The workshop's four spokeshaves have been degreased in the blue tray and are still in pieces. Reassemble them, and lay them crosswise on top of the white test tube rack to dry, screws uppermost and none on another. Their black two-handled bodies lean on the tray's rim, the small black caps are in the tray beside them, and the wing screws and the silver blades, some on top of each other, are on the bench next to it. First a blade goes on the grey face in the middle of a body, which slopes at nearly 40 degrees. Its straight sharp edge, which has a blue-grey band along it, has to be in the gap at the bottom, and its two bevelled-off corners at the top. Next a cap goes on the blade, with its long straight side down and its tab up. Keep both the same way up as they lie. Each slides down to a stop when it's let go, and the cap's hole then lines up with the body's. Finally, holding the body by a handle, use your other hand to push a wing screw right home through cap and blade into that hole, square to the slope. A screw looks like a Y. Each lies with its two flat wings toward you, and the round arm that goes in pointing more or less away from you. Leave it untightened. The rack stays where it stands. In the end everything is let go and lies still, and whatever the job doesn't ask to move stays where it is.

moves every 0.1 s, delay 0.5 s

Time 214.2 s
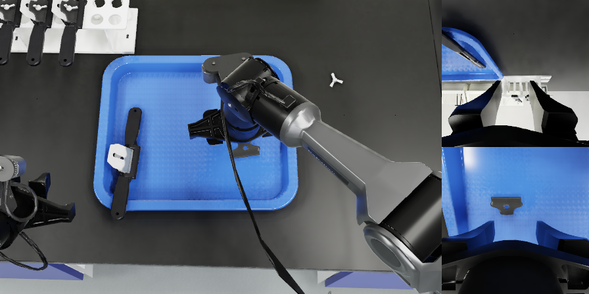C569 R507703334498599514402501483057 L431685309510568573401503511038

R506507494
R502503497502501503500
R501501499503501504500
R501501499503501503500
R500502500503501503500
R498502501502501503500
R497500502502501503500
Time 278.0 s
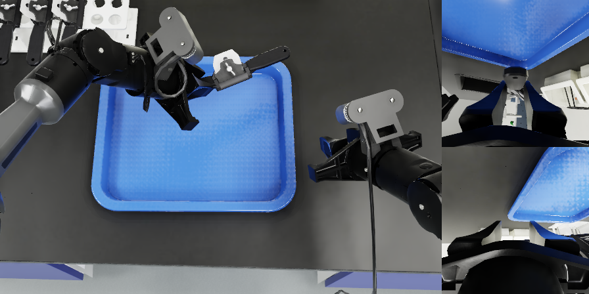C569 R543679323469575559407490465038 L494682347568569525458509590023

R499501513504499497500
R499501512504499498500
R499501512504499498500
R499502510503499498500
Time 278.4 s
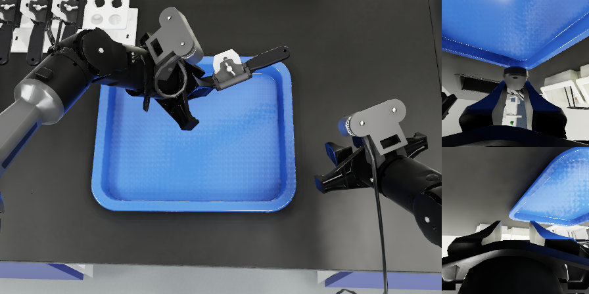C569 R545680322470573562409496460038 L494682347568569525458509590023

R499503507
R500502504
R500501502
hold
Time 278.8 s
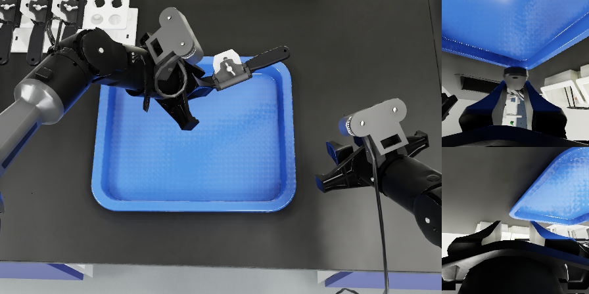C569 R545679323470571563409498459038 L494682347568569525458509590023

hold
hold
hold
L490500504500494501490
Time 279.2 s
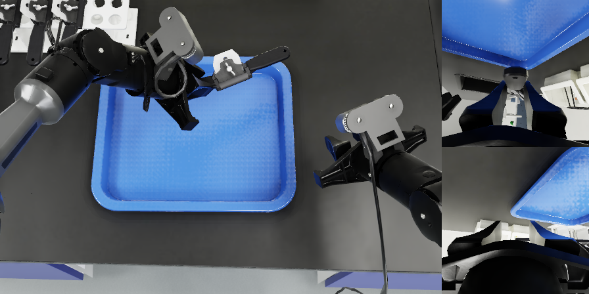C569 R545680325471571564409500458038 L494682347568569525458509590023

L481500508500488501490
L472500513500481501490
L464501516500477501490
L461501518501476501490
L461500518501476502490
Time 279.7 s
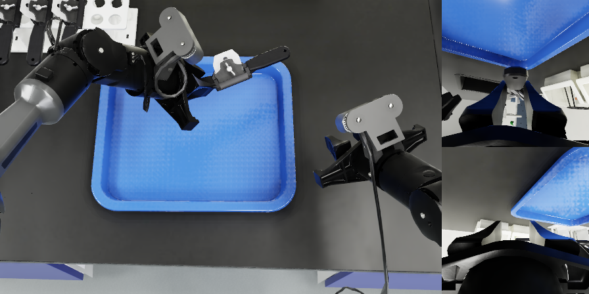C569 R545680325471571564409501458038 L494682347568569525458509590023

L461499519502476502490
L460499519502475502490
L459499521503475502490
L459499522503475502490
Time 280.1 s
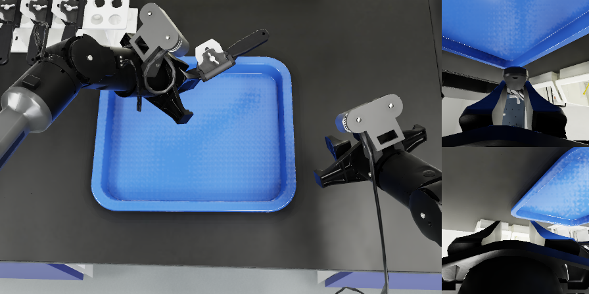C569 R545680325471571564409501458038 L487681350562569538442509581023

L460498524504475502490
L461497525505475502490
L462496527505475503490
L465496527506477503490
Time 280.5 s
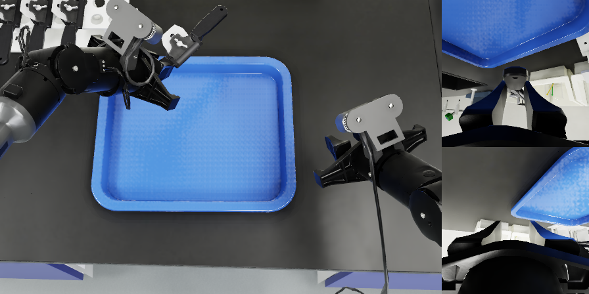C569 R545680325471571564409501458038 L476680354550570552423509563023

L474495524506485503490
L479496524506488503490
L483497524506490504490
L484498523506490504490
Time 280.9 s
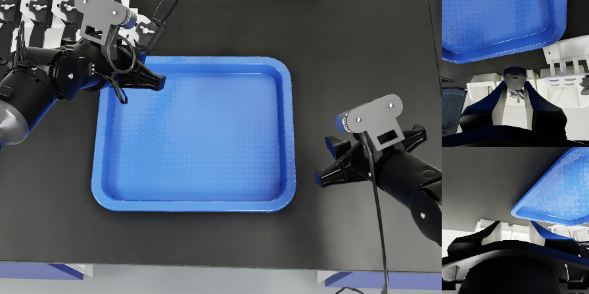C569 R545680325471571564409501458038 L465681359532571562408509538023

L486498521506492504490
L489498519505495504490
L490497518505496505490
L490497517505497505490
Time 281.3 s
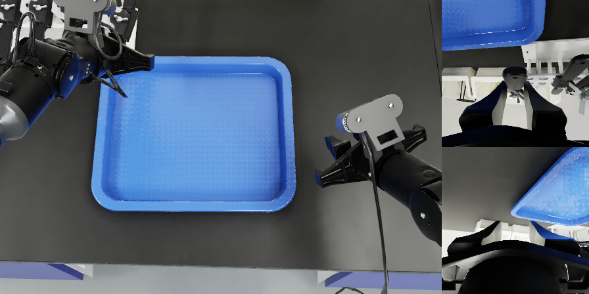C569 R545680325471571564409501458038 L457680363519571568402508518023

L490497517505497505490
L491497517505497505490
L492496515505499505490
L494496512505501506490
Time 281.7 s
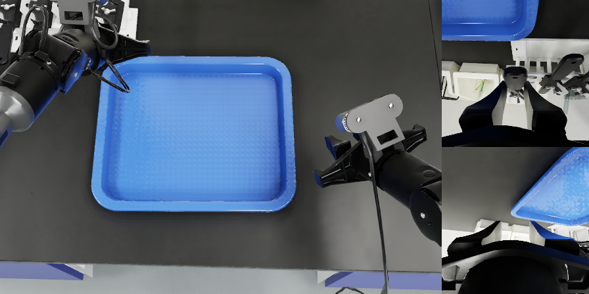C569 R545680325471571564409501458038 L454681367510571570401508506023

L495496510505502506490
L496496510505503506490
L496496510504503506490
L497496509504503506490
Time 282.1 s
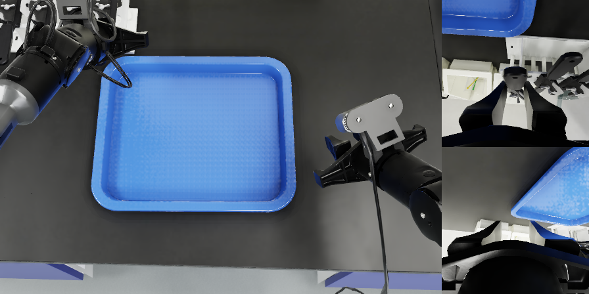C569 R545680325471571564409501458038 L452681369506571571400508499023

L497496508504503505490
L498496506504503504490
L500497504503502502490
L500498502
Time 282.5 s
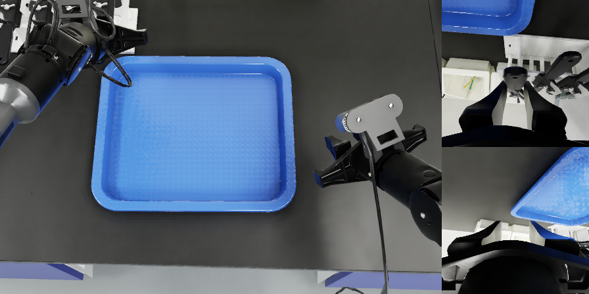C569 R545680325471571564409501458038 L451681370504570571400508498023

hold
hold
hold
L500507499
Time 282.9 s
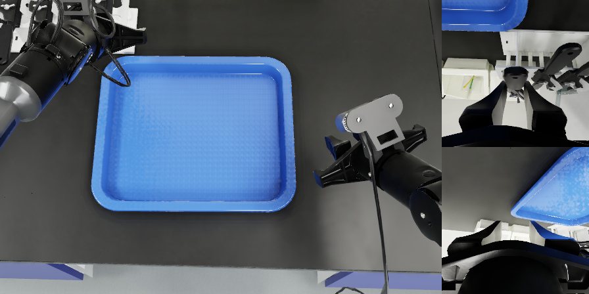C569 R545680325471571564409501458038 L451681372503568573400504501023

L500512499
L500515498
L500513498
L500511498498500500490
L500510498
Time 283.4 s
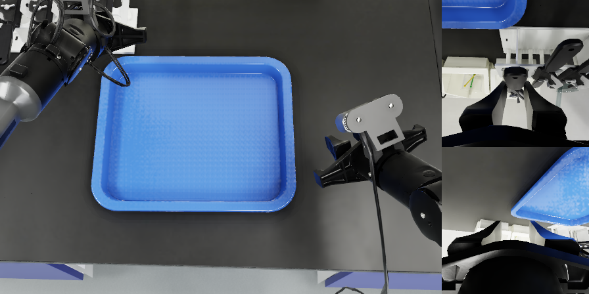C569 R545680325471571564409501458038 L451680372503567574400503501023

L500511498
L500510498
L499510498
L499510497
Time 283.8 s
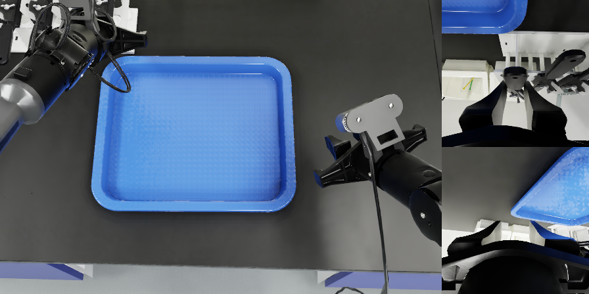C569 R545680325471571564409501458038 L450683372503567574400503501023

L499508497
L499506497
L499504497
L499503497
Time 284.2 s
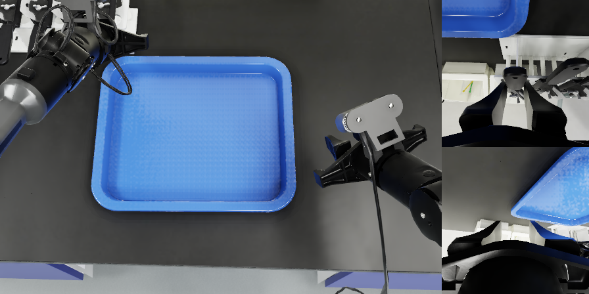C569 R545680325471571564409501458038 L451686372503568574400504501023

L499503497
L499504498
L499503498
L500502498
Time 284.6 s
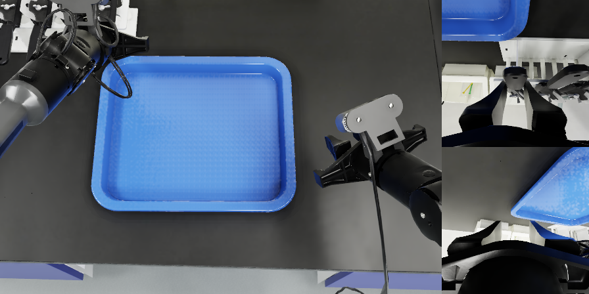C569 R545680325471571564409501458038 L451687372503567574400504501023

hold
hold
hold
L499504499
L498506498499499501490
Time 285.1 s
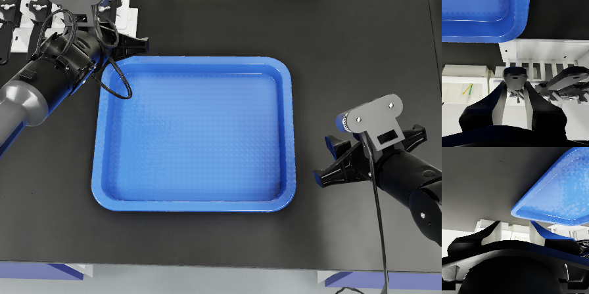C569 R545680325471571564409501458038 L450687372503568573400504501023

L499506498
L499506498
L499505498498500500516
L499505498498500500516
L499505498498500500513
L500505498
L499505498
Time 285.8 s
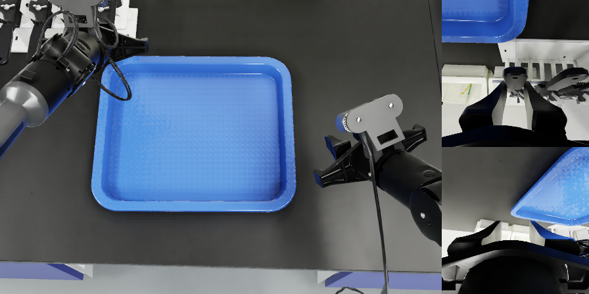C569 R545680325471571564409501458038 L450688372503567574400503501023

L499504499
L499504499
L499504499
L499503499
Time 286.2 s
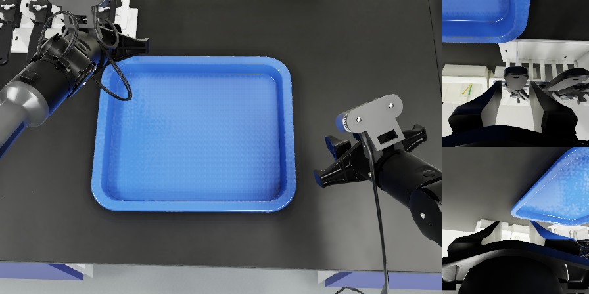C569 R545680325471571564409501458038 L450688372503567574400504501038

L498503499
L499502499
L499493495
L499484491
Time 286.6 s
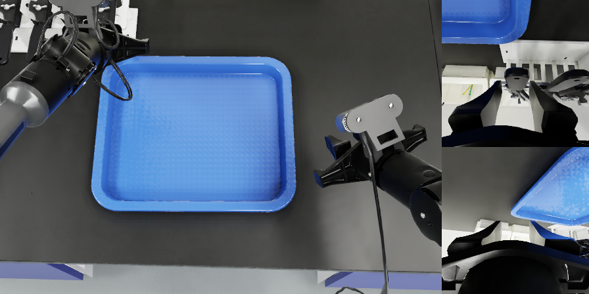C569 R545680325471571564409501458038 L451688372504568573400504501038

L498474481
L497465473
L494474465501501500500
L491486460501502500500
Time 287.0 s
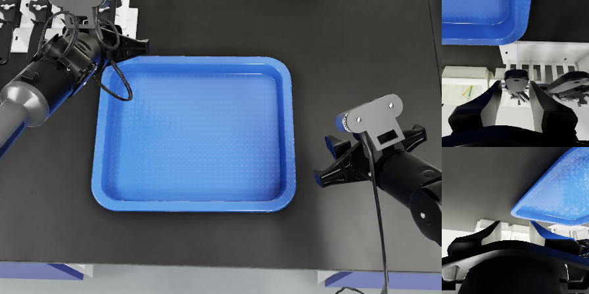C569 R545680325471571564409501458038 L451689372503568573400504501038

L491497464
L491501465500503500500
L491502465501503500500
L491502469502503500500
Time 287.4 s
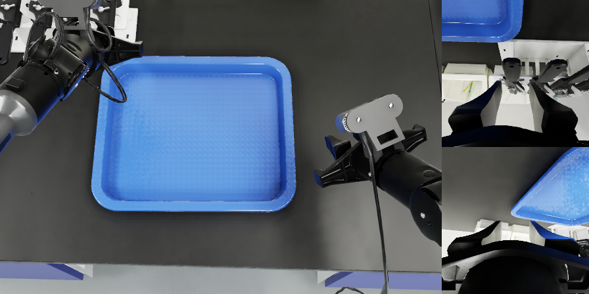C569 R545680325471571564409501458038 L449683367502569572400504500038

L491504468502503500500
L490505467502503500500
L490505469501503500500
L489506469501503500500
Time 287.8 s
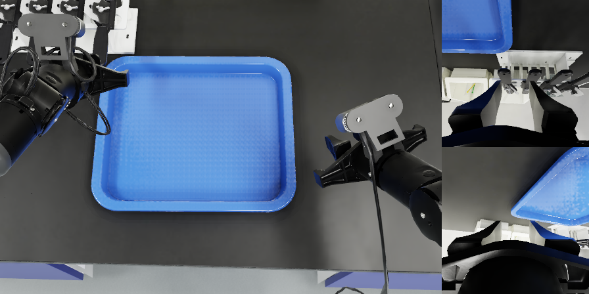C569 R545680325471571564409501458038 L445680352503570571400503501038

L489507467
L491508470500503500500
L490509468
L490509468
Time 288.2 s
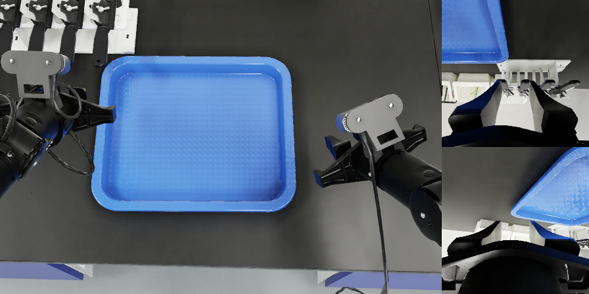C569 R545680325471571564409501458038 L441681339505569572400503504038

L491510473498502500500
L492510477
L494510480
L495509482
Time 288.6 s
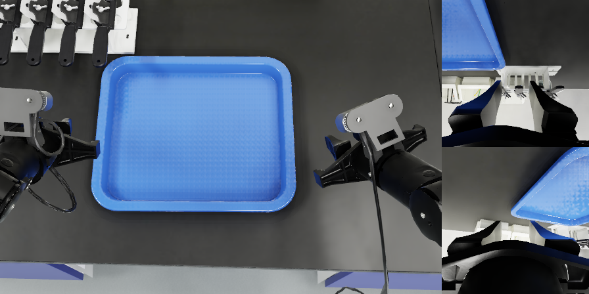C569 R545680325471571564409501458038 L437682328507568573400503507038

L496509486498501501500
L497509490
L497509492
L498508493
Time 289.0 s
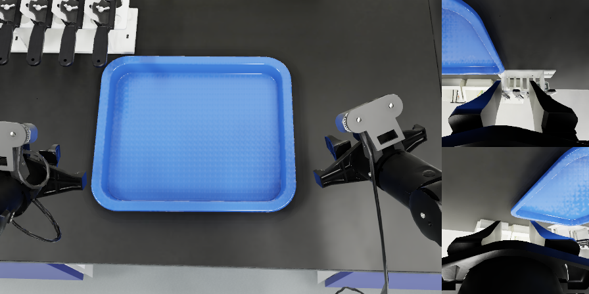C569 R545680325471571564409501458038 L434683318509568573400503509038

L498508494
L498508494497501500500
L498508494497501500500
L500508497497501500500
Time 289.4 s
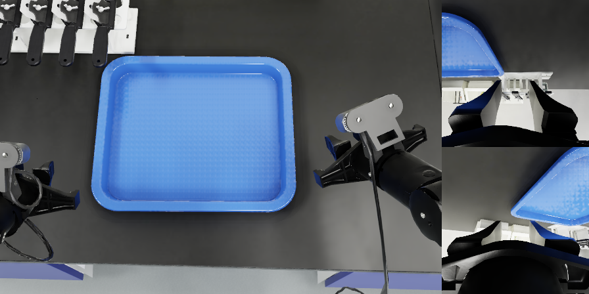C569 R545680325471571564409501458038 L432683312509567574400502510038

L501508500497500500500
L501507502
L501507503
L501507503
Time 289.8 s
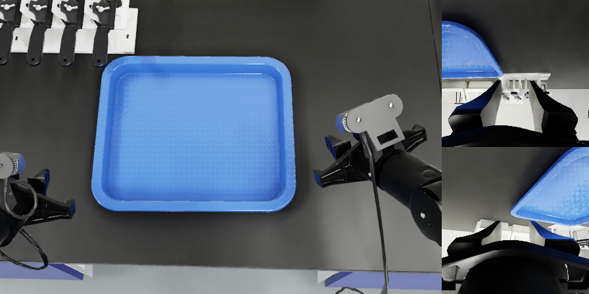C569 R545680325471571564409501458038 L431684309509567574401502510038

L501506503
L501505503
L501504503
L501502502
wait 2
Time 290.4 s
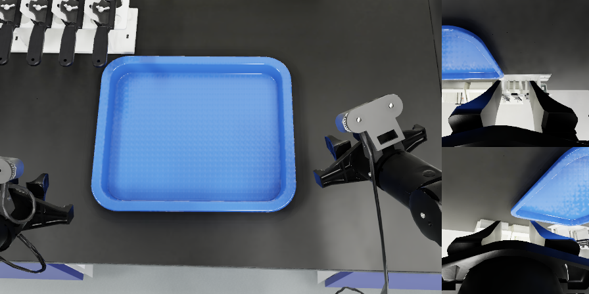C569 R545680325471571564409501458038 L430684308509567573401503510038

hold
hold
hold
hold
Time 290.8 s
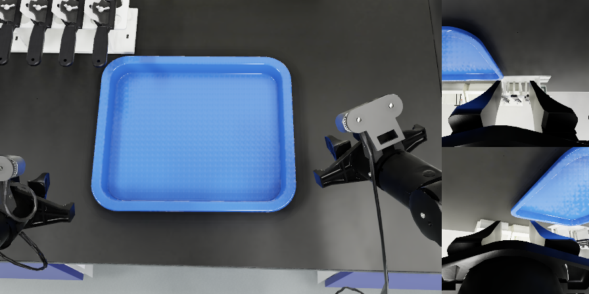C569 R545680325471571564409501458038 L431685309509568573401503510038

hold
hold
hold
hold
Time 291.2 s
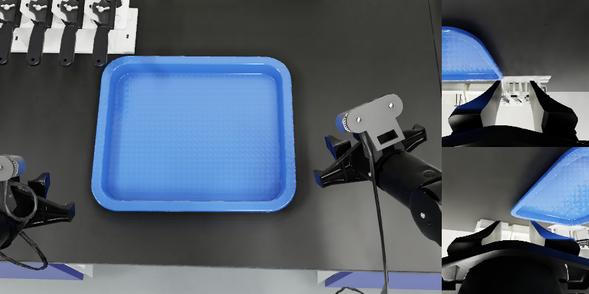C569 R545680325471571564409501458038 L431685309509568572401503510038

hold
hold
hold
hold
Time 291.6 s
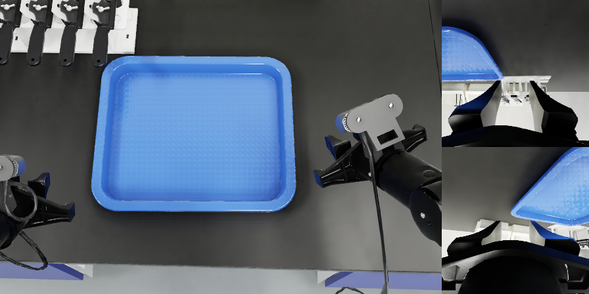C569 R545680325471571564409501458038 L431685309509568572401503510038

done
